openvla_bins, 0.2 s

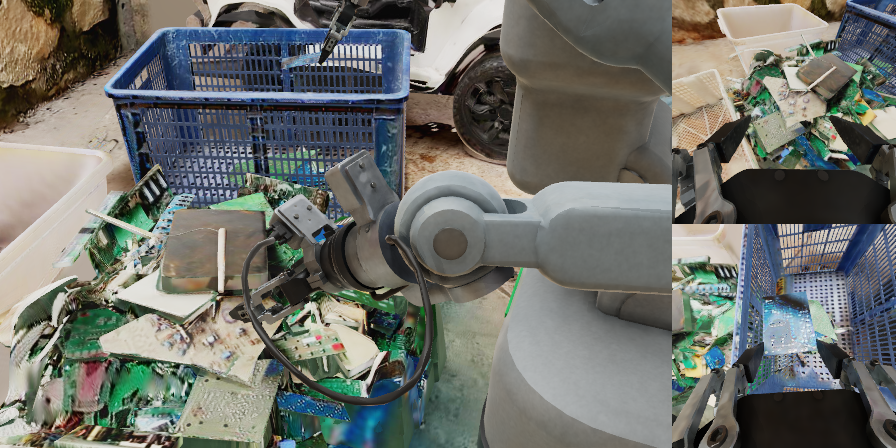R -28 -341 1492, -48 77 42, 4 -46 89, 72. L -83 76 831, -61 25 75, 61 -45 65, 101. Camera 859, 0 -85 -53

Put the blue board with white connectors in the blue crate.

125 137 149 130 135 127 79 128 128 128 128 128 128 255
